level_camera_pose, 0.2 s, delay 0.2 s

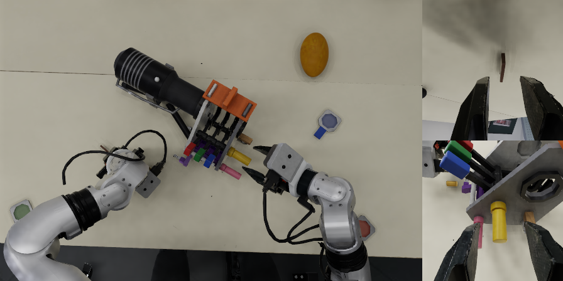R 80 706 143, -75 48 46, 51 -2 86, 38. L -207 796 165, -39 87 32, -63 0 -77, 26. Camera 840, 0 97 25, 100 0 0
R520676286425548546551498586038 L448699291461587532437500423026

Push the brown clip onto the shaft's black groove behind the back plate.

R520676286425548546551498586037 L448702292462587532436500423026
